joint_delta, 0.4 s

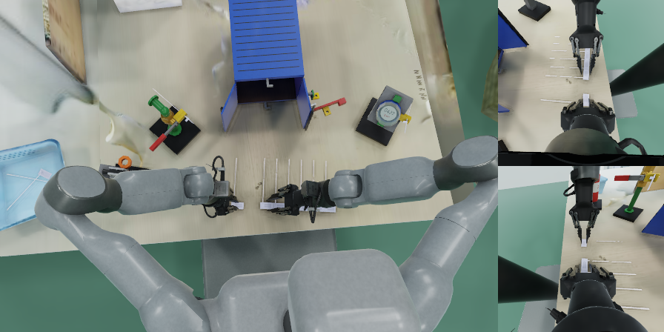R joints 27 48 -111 114 64 -5 -3, 284 12 16, -1 64 -77, 100 -7 -6, 33. L joints -40 -50 118 -113 -55 19 15, 292 113 18, -8 -37 -92, -100 7 6, 19. Camera 109 85 1492, 20 -1 -98, -8 -100 0

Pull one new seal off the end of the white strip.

R562441476539488489460501 L496503502501502497506515
